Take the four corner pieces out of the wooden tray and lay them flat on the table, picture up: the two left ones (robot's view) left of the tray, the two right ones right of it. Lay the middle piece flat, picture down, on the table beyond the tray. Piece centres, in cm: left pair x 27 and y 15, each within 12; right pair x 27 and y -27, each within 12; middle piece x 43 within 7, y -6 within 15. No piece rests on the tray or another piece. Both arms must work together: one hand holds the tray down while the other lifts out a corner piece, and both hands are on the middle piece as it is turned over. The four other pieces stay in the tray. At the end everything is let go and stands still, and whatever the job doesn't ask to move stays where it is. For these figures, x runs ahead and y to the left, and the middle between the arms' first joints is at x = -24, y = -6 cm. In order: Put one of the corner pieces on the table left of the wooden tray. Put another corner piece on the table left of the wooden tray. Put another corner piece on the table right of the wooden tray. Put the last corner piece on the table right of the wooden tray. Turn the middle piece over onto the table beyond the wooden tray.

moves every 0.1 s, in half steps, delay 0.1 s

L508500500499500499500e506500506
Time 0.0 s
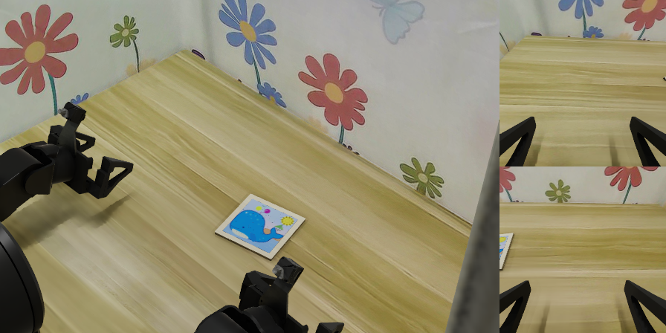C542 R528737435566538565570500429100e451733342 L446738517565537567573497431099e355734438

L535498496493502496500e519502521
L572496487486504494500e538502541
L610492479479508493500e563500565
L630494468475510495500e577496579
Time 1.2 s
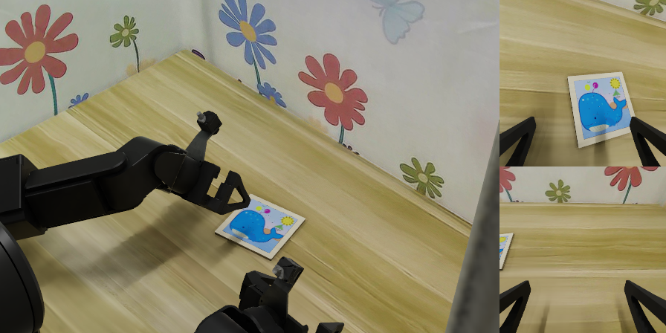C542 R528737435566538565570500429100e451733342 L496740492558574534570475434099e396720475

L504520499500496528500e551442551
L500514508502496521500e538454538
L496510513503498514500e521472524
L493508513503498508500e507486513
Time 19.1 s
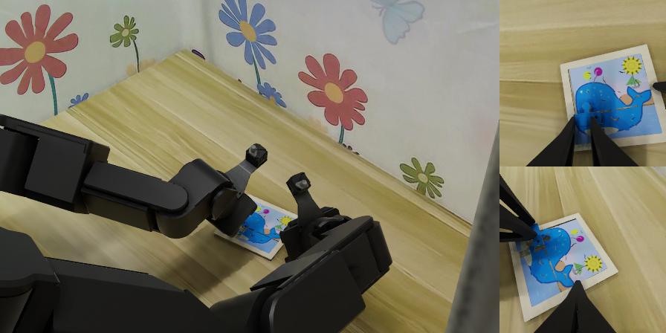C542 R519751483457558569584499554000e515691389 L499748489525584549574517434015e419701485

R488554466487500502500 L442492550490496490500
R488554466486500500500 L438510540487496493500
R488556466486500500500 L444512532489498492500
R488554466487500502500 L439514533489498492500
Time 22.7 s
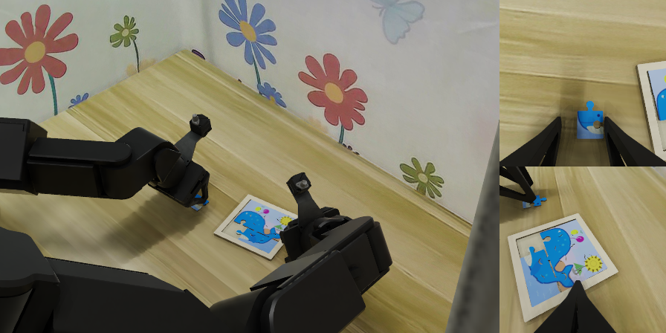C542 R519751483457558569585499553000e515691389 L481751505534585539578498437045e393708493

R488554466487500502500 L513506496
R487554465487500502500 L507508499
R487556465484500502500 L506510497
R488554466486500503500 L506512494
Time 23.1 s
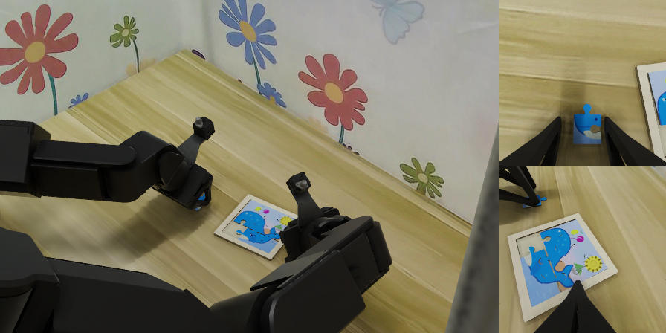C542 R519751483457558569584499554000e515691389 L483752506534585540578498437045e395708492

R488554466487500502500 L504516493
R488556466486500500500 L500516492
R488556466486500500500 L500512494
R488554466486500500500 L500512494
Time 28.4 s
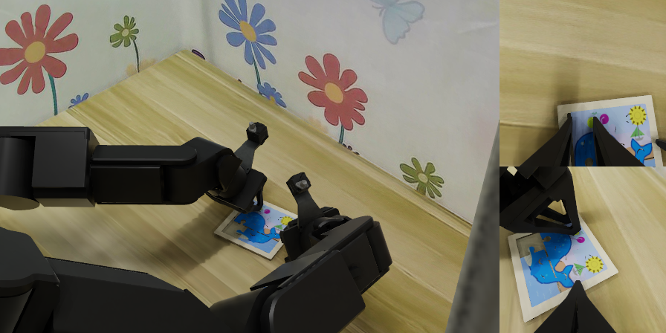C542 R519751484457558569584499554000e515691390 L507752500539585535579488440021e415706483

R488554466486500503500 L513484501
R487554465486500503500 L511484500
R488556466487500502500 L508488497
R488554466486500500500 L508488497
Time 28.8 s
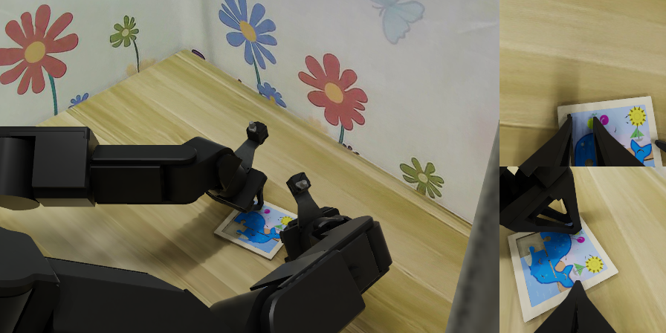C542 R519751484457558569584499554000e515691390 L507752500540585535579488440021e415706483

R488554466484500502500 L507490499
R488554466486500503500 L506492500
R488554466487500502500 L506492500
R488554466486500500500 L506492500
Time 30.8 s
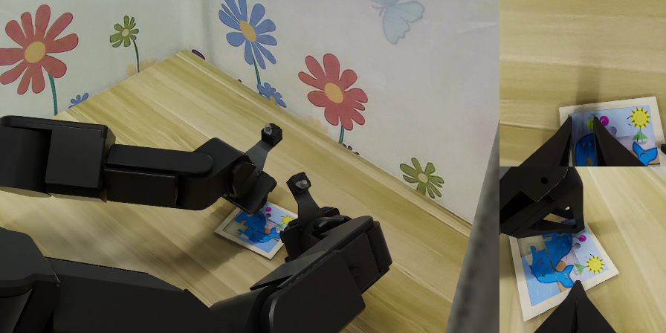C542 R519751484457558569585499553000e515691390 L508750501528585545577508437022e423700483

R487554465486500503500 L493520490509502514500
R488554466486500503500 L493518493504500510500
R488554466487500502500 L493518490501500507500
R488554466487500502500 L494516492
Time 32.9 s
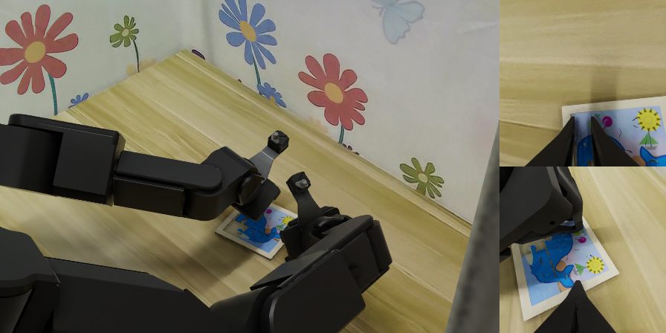C542 R519751484457559569584499554000e515691390 L508751501522583551576518438016e426698481

R487556465486500503500 L493514490
R488554466486500503500 L494514492
R487556465487500502500 L494514492
R487554465487500502500 L494514492
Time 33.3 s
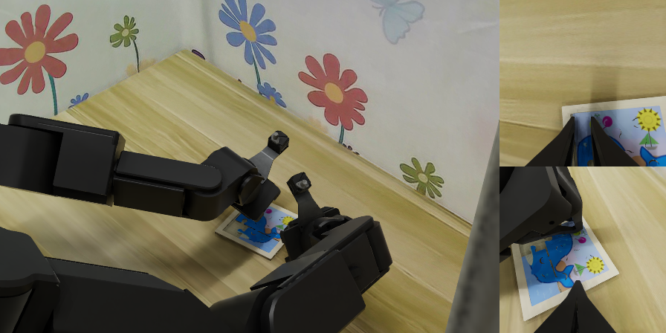C542 R519751484457558569585499553000e515691390 L508751501522583552576518438016e426698481

R487554465486500503500 L493514490
R487554465486500503500 L491508497
R487554465486500500500 L489504506
R487554465487500502500 L489502506497502500500
R486554466487500502500 L490498507
R487556465486500503500 L492496506496500496500
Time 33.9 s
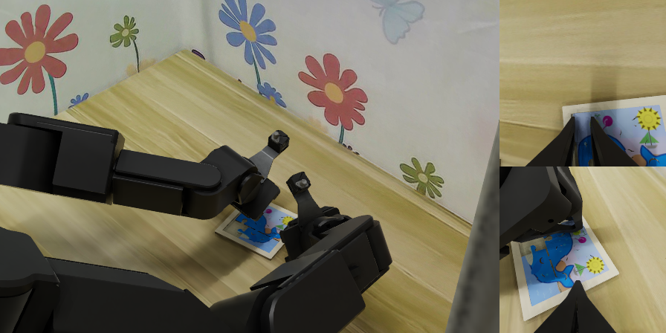C542 R519751484457559569585499553000e515691389 L508751501523583551575518437016e426698482

R487554465486500503500 L492494506496498496500
R487556465486500503500 L490486507
R487554465487500502500 L492478509
R488554466486500503500 L490486516
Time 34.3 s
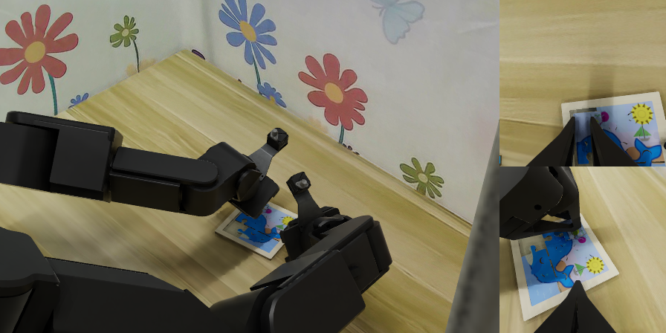C542 R519751484457559569585499553000e515691389 L508749499524584548575515435016e425697483

R486554466486500503500 L489494523
R488554466487500502500 L483502526
R488554466487500502500 L482506524
R487554465487500502500 L482506524
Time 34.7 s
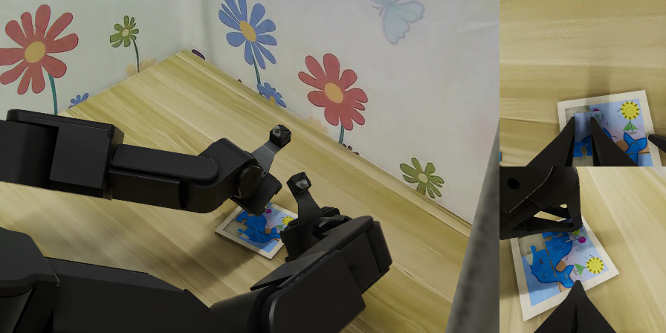C542 R519751484457558569585499553000e515691389 L509747498526584547575514435016e425697483

R487554465486500503500 L482506524
R487554465486500503500 L485504518
R488554466487500502500 L490504510
R488554466487500502500 L497502503
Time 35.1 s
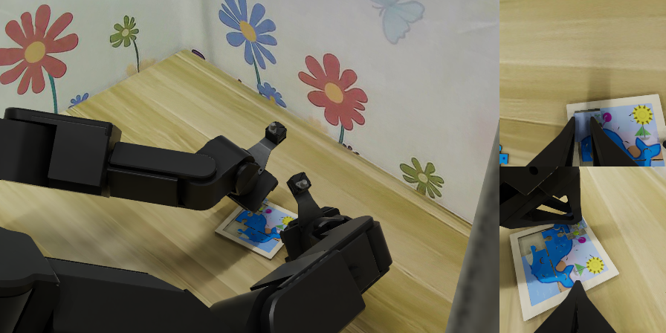C542 R519751484457558569585499553000e515691389 L507747501524584548576515436016e424697484

R487554465486500503500
R487556465484500502500
R494530480492500500500 L479502524496500496500
R500506494497500500500 L461504546491500492500
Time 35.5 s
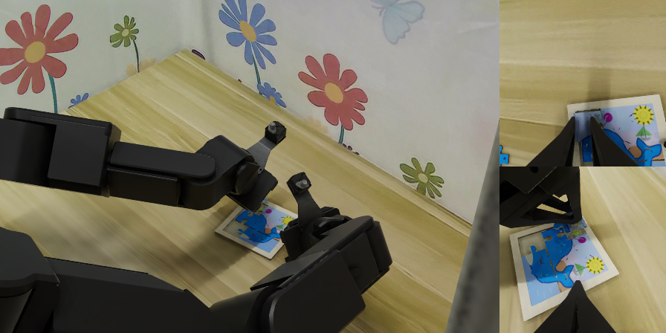C542 R519751484457558569585499553000e515691389 L507747501525584548575514436016e423697485

R503496500500500500500 L452506554491496492500
R509480508503500497500 L451514550491496494500
R514464517506500497500 L461514540490500493500
R516458521508500497500 L464510540491500492500
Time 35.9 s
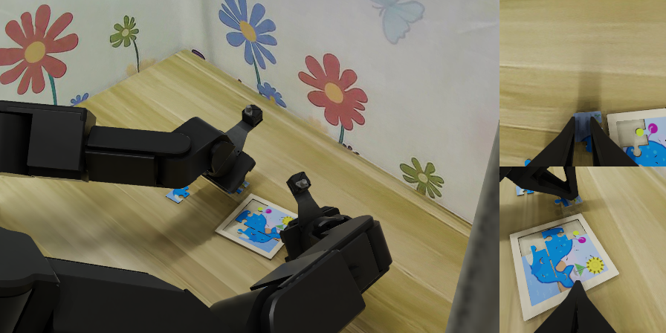C542 R519751484457559569584499553000e515691389 L499748512529585545576508435016e412699492

R513458518503514500522 L454518553491496492500
R507464510494528503522 L454524553490496490500
R490468501497532506518 L463530537490496493500
R486492486493532507500 L473532527490496493500
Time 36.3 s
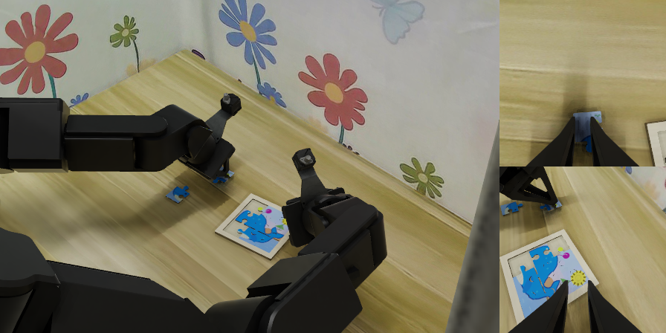C542 R522744488467561572591500541021e513695386 L491751521534585540576500435016e402701496

R490486485492530506500 L490522510493496496500
R491472492494530503500 L487516507
R487468496497530503500 L490512504499496501514
R477480492496528504500 L490512504499498501507
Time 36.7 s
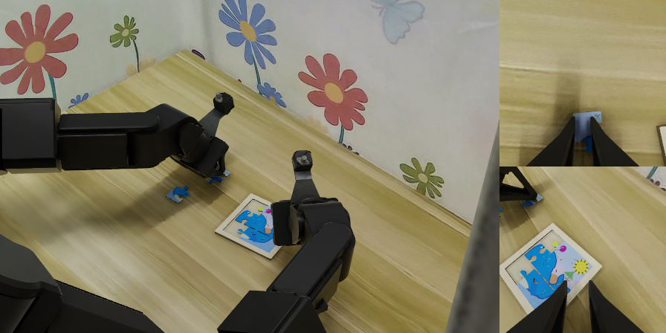C542 R521744485484568571598507516022e506707378 L491752523538585538576496435018e399702496

R470486496494528506500 L496484510
R472484497496526504500 L502456516
R480482500499516501500 L506454517
R487486496499516501500 L511444514
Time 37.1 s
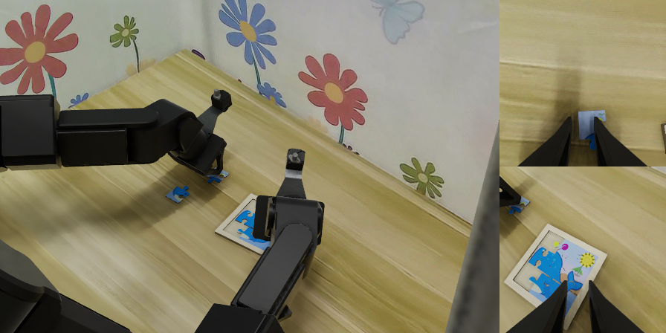C542 R517744483495573568599511496022e498715376 L489751524535586537577496436023e399701497

R496492493496522501500 L510446501
R484496493496518504500 L507450501
R484496499500508503500 L509462503
R490496496497516503500 L507478501
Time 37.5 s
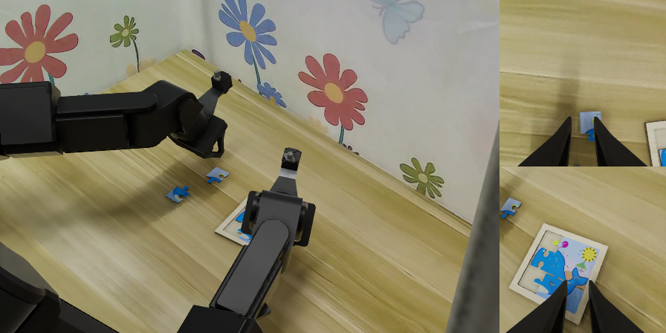C542 R515744483502576565598512483022e493719376 L490743525535586537577495437023e399698500

R496502487490530504500 L504490501
R477504494493528507500 L504494501
R475502500494524506500 L504494501
R487500499496520504500 L504494501
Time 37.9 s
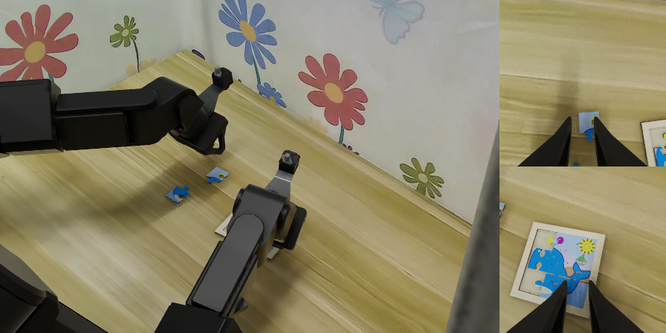C542 R514746481513581558592512463022e487722379 L490742525536586537577495436023e399698500

R491502497497518503500 L501494501
R494508494494522503500 L503494503
R490510496493522504500 L504494501
R490504499496512504500 L501496501
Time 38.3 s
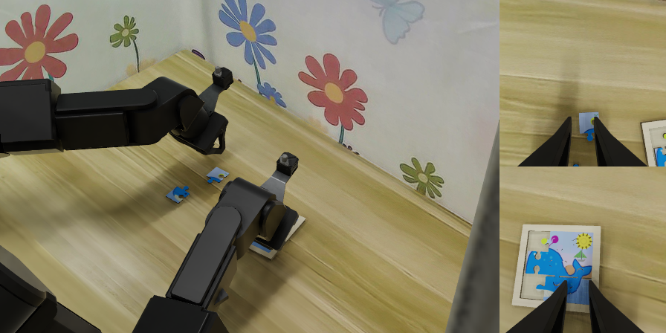C542 R513747481520583551585511449022e482724382 L490741525536585538577496436023e399698500

R496502499
R504502493
R504502493
R506502494
R507502493
R506502494
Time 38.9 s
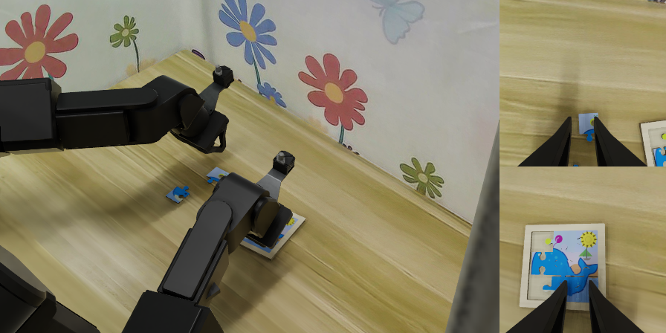C542 R511747482521584550584511447022e480724384 L491741525536585538577496436023e399697500

R501502496
hold
hold
hold
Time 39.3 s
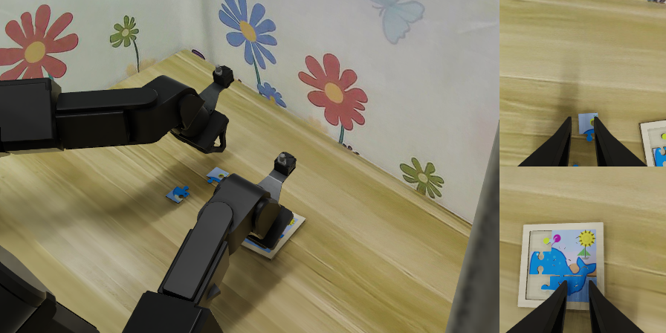C542 R511747481520584550583512446022e480724384 L491741525536585538577496436023e399697500

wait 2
L500500500e500500500
L506500500501506499500e499502499
L511502500506512497500e494506497
L516504501508516494500e493510496
L517510500507522493500e487514493
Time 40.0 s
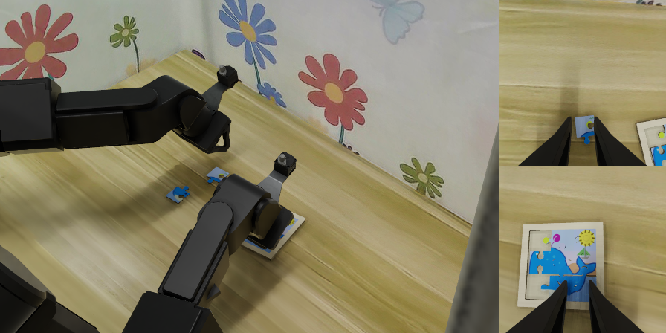C542 R511748481520584550583512446022e480724384 L493740525541583538571497430023e399698500

L514516497507526493500e483518492
L514516497508528494500e483520492
L514518491508530491500e482520490
L514524486507530490500e482520490
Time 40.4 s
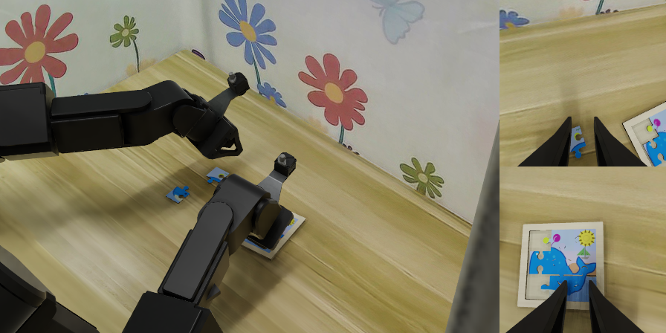C542 R511748481520584550583512446022e480724384 L500739521556576533551499414023e396700499

L507530482507534493500e480522489
L503530477504534493500e479522487
L498528473501532490500e477520489
L494530469500534492500e477520489
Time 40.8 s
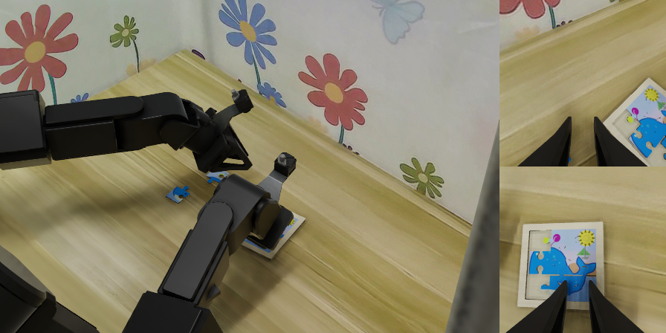C542 R511748481520584550583512446022e480724384 L504741513570569519524502403023e393704497

L488532466499534493500e479520487
L484530465497530492500e479518487
L479530465496528493500e480516489
L476530468496524496500e482516490
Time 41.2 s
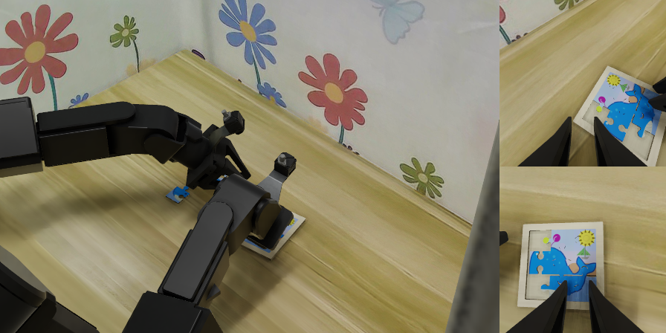C542 R511748481520584550583512446022e480724384 L504743503578562498494503400023e389707495

L477526475494520497500e484514490
L479522479494516497500e489510492
L483518492496510499500e490508493
L486518500e493506496
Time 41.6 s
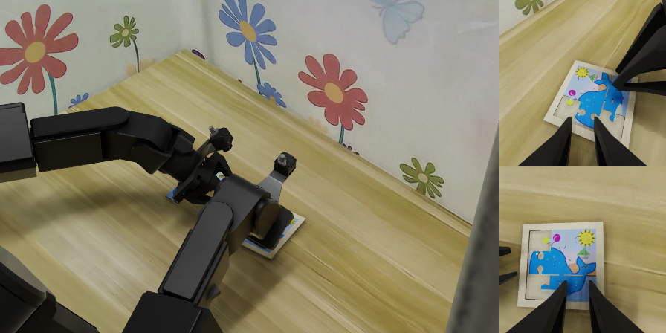C542 R511748481520584550583512446022e480724384 L500746495579559483477502403023e387709494

L492514509e496504496
L494512509
L494512509
L494512509
L494512509
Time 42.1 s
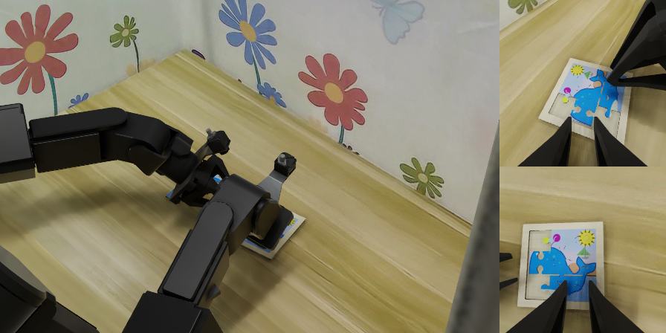C542 R511748481520584550583512446022e480724384 L500746494579559481475502403023e386709494

L494510506
L497506503
hold
hold
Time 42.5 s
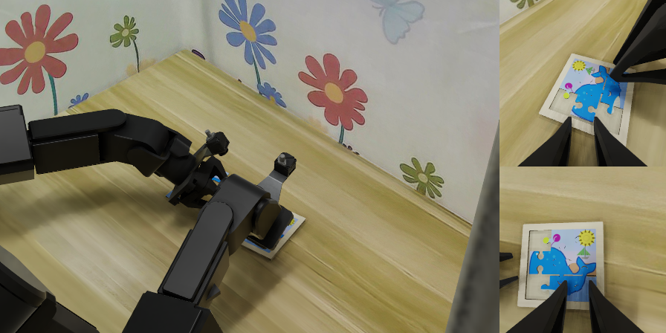C542 R511748481520584550583512446022e480724384 L499748495578559482477501403023e386710493

hold
hold
R501504499 L504506507500500497477
R501508499 L509512514501500496477
R500512497 L504520510501500501491
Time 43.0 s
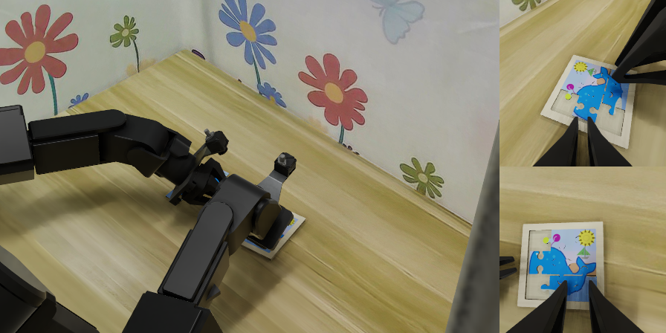C542 R511748481520584550583512446022e479724384 L499749496580558482477501403005e386710493

R501514496501502499500 L504514496
R501516496 L503510486500502503500
R500518494e508498491 L498518479499504504500
R496524493496500501500e511498491 L491538469497506509500
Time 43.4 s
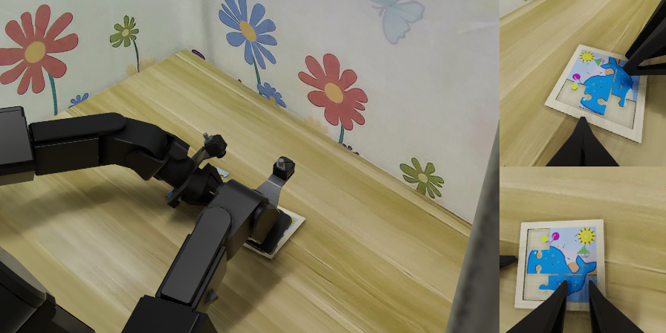C542 R511749481521583551583513445022e479725383 L498752498579559483479500402000e386710493

R491534489490498501500 L481564459494506514500
R490528493493498501500 L481560459496504513500
R483520500497496503500 L483558461496504513500
R475522506496494504500 L483558461496506513500
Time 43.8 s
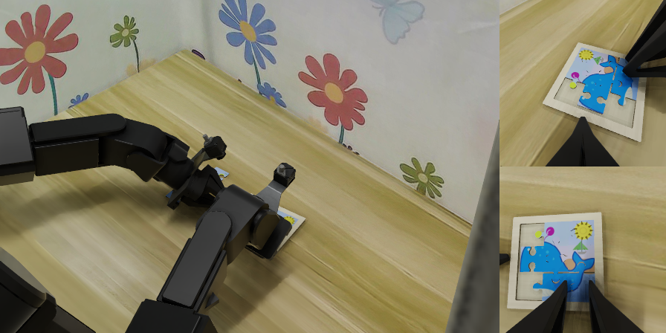C542 R511751480521584550583512445022e480725382 L498752498579559483478500402000e386710493

R472520509496494504500 L481558459496504513500
R472518512497494503500 L483558461496504513500
R485492518503496500500 L481558459496506513500
R499468524507498496500 L483558461496504513500
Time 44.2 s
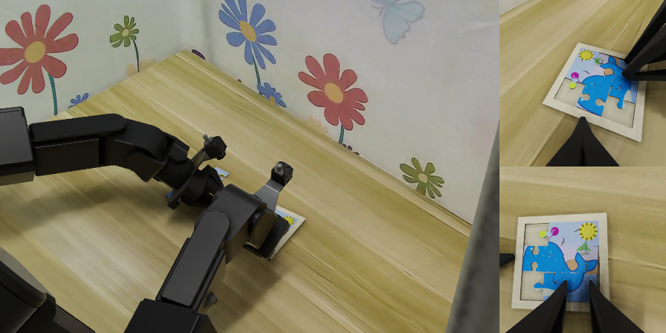C542 R510751481520584551583513446022e480725382 L498752498579559482478500402000e386710493

R513464518506500494500e526486508 L483558461496504513500
R516468513506500494500e527486504 L481558459496506513500
R534476500501500490500 L481558459496504513500
R551488483499506490500 L483558461496504513500
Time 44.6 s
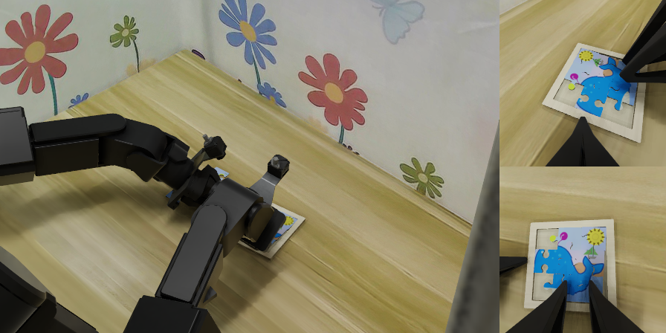C542 R509749482520583553583514446022e481724383 L498752498579559482478500402000e386710493

R537494486497504494500 L483558458496506513500
R521496493 L481558459496504513500
R514498497500502497500 L483558461496504513500
R511504494499502499500 L484558459496506513500
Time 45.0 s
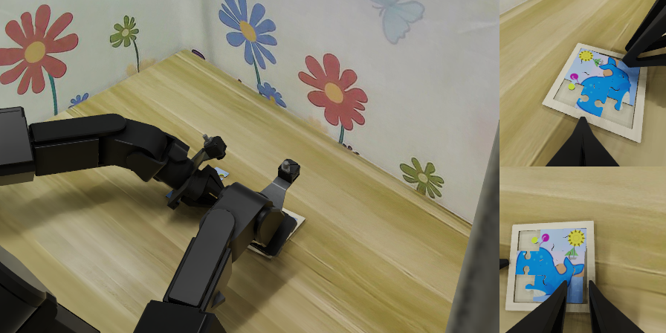C542 R514749480523583551582511445022e483723381 L498752498579559482478500402000e386710493

R507510493497502500500 L483558461496504513500
R503510489496498501500 L483558461496504513500
R500510486496496504500 L483558461496506513500
R503508489 L481558459496506513500
R503510491 L483558461496504513500
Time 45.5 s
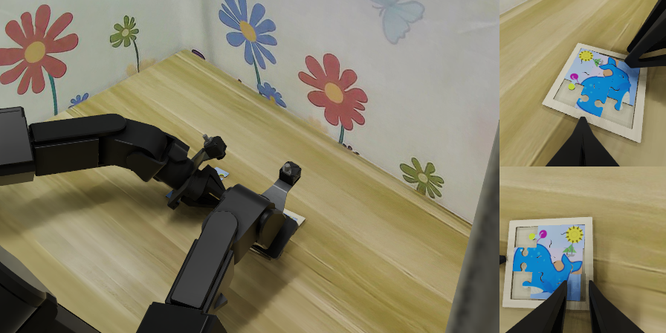C542 R514750478521584550583512445022e483723380 L498752498579559482478500402000e386710493

R500512497 L483558461496504513500
R497518497 L483558461496504513500
R496520499 L483558461496504513500
R496518499 L483558461496506513500
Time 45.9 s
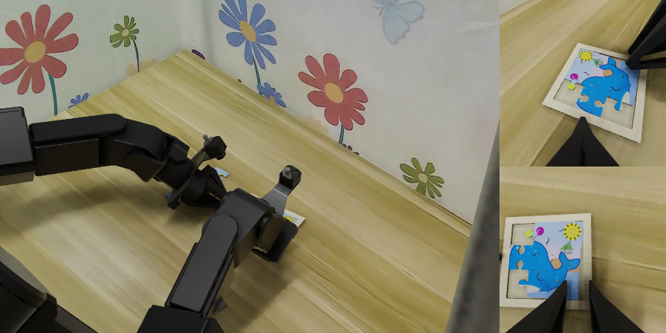C542 R514751478522584551583512445022e483724379 L498752498579559482478500402000e386710493

R494514500 L483558461496506513500
R494514500 L483558461496504513500
R494514500 L483558461496504513500
R494514500 L483558461496504513500
R494514500 L483558461496504513500
R494514500 L481558459496506513500
R496514499 L481558459496506513500
R496512499 L483558461496504513500
R496512499 L483558461496504513500
R496512499 L483558461496504513500
R496512499 L491526477497504506500
R496512499 L499494496501502499500
R496512499 L501482496
R496512499 L506468491
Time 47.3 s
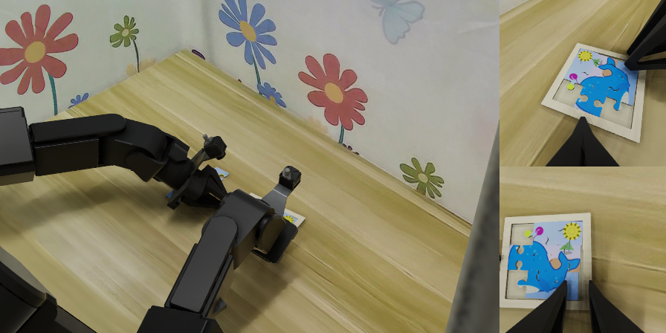C542 R514751478522583551583512445022e483724379 L498752498579559483478500402000e386710493

R496512499 L510476490
R496512499 L517478489
R496512499 L515492487
R496512499 L513500487
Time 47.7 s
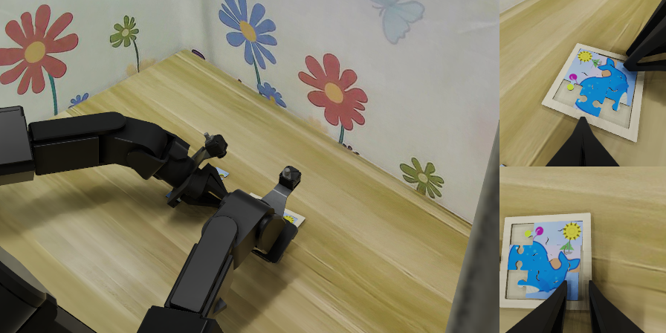C542 R514751478522583551583512445022e483724379 L498752498578560483479500402000e386710493

R496512499 L511506486
R496512499 L510508484
R496512499 L507516479499504501500
R496512499 L504520473499504504500
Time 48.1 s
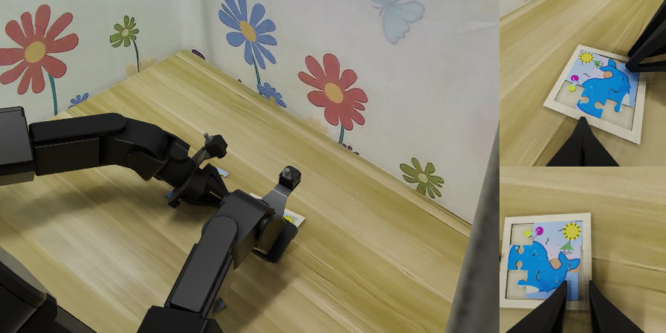C542 R514751478522583551583512445022e483724379 L498752498579559483479501402000e386710493

R496512499 L500524469499506504500
R496512499 L498528465497506506500
R496512499 L495536462496506507500
R496512499 L495538459496506507500
